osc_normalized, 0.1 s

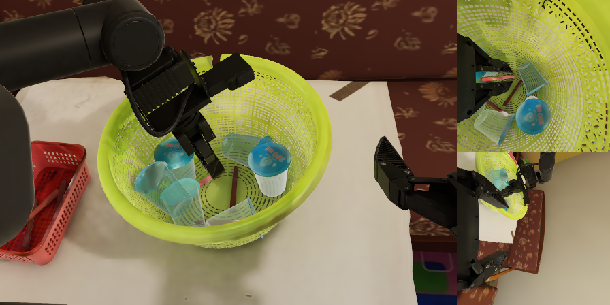R 370 -334 285, 93 25 -28, 26 -96 1, 108. L 497 -35 35, 13 -14 -98, -81 -59 -2, 24. Camera 3 -193 698, 61 16 -77, 10 -99 -12

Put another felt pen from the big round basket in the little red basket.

[0.000, 0.000, 0.000, 0.000, 0.000, 0.000, -1.00, 0.000, 0.000, -0.005, 0.000, 0.000, 0.000, 0.55]
